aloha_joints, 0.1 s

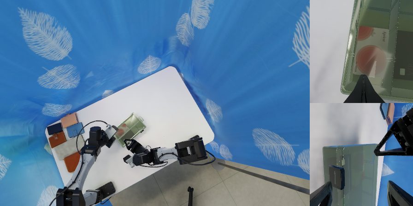R joints 75 90 29 22 35 -58, 186 8 76, 72 47 -51, 50 16 85, 69. L joints -32 95 52 -20 19 29, 286 70 61, 20 -50 -84, -91 -41 3, 0. Camera 106 -144 1192, 20 -9 -97, -46 -89 -1
[-0.554, 1.662, 0.912, -0.353, 0.331, 0.510, 0.00, 1.308, 1.563, 0.501, 0.386, 0.610, -1.005, 0.70]

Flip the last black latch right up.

[-0.554, 1.570, 1.027, -0.534, 0.321, 0.513, 0.00, 1.435, 1.386, 0.368, 0.279, 0.711, -0.898, 0.71]
